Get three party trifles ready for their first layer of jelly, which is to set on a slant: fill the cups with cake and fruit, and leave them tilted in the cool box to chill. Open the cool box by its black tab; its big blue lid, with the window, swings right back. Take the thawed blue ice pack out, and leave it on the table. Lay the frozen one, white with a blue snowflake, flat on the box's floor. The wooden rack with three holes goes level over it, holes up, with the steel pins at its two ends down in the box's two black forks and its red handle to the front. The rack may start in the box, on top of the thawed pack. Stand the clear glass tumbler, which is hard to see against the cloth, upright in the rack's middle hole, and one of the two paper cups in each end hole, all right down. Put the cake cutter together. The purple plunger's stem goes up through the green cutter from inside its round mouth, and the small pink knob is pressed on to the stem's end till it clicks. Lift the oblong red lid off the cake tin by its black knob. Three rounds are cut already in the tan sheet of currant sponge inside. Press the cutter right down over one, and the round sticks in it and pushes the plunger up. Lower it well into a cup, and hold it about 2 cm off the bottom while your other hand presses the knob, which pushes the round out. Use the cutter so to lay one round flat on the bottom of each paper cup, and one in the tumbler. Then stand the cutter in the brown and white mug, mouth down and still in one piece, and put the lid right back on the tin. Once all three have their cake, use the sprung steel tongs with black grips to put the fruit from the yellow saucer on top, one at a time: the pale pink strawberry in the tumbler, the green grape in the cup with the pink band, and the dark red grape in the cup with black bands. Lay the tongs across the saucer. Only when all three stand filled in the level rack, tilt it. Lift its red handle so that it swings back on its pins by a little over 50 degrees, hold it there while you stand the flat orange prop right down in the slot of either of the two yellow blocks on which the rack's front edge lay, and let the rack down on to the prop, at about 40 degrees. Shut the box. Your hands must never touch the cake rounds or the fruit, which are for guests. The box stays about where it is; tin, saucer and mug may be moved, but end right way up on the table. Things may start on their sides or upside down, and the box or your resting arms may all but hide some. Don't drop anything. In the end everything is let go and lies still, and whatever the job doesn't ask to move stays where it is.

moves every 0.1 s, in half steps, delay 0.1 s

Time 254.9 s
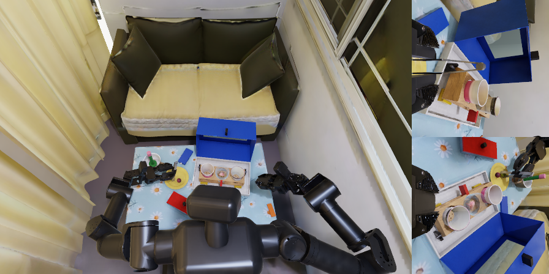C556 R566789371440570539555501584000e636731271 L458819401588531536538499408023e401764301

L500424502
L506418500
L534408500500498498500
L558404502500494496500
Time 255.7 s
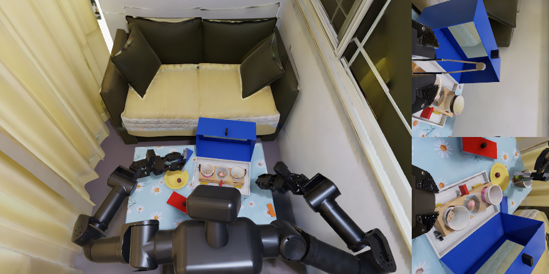C556 R566789371440570539555501584000e636731271 L476788403586528542544497410023e393757297

L620464502502492498500
L620484502504492498500
L602508501504492498500e559556514
L584518500504494498500e558552506
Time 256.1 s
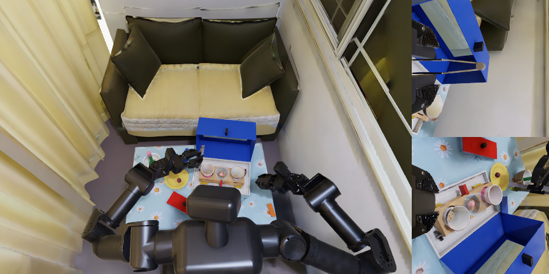C556 R566789371440570539555501584000e636731271 L501783404583526549551499414023e401764301

L556524500
L540522497500498500500
L516514501
L506506500
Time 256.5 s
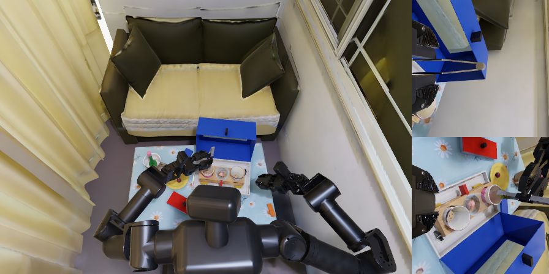C556 R566789371440570539555501584000e636731271 L509787404582525551553499415023e407769302

L498502504
hold
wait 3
L500516500
L500534500
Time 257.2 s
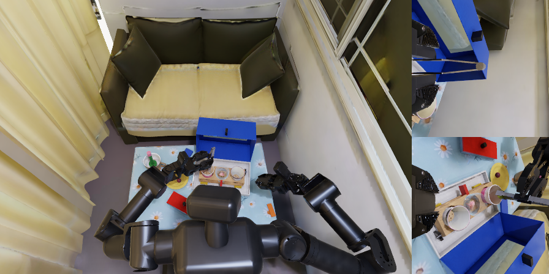C556 R566789371440570539555501584000e636731271 L509787404582525552553500415023e408770302

L500550496
L500552494
L498550494
L498550494
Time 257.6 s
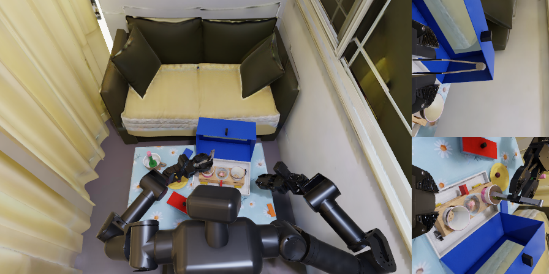C556 R566789371440570539555501584000e636731271 L509795404582525552553500415023e410771301

L498550496
L500550496
L500544496
L500540494e519514487
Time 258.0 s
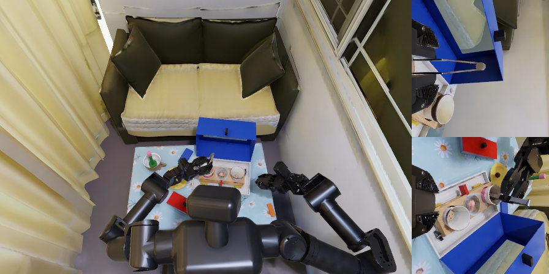C556 R566789371440570539555501584000e636731271 L508805404582525552553500415023e412773299

L500524494500500500514e513512489
L498510498
hold
L496502500500498500494
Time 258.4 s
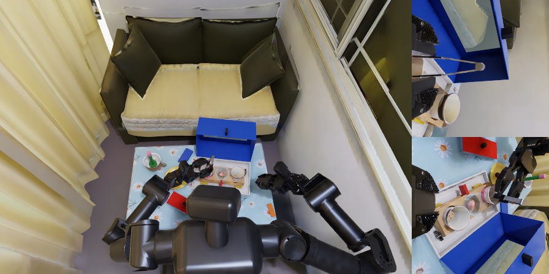C556 R566789371440570539555501584000e636731271 L509807404582525551553500415033e414775298

L498502500500500500492
L498502500500500500493
hold
hold
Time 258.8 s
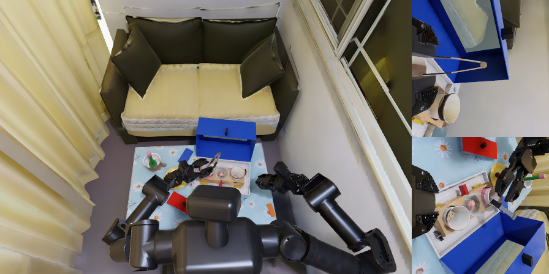C556 R566789371440570539555501584000e636731271 L509807404582525551553500415027e414775298

hold
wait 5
L500482500
L502462500
L504444500
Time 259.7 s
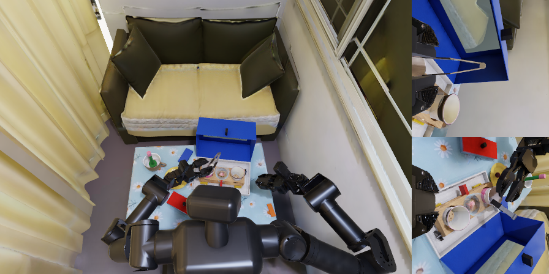C556 R566789371440570539555501584000e636731271 L509805404582525552554500416027e413774298

L504438502
L504438502
L504440502
L502450502
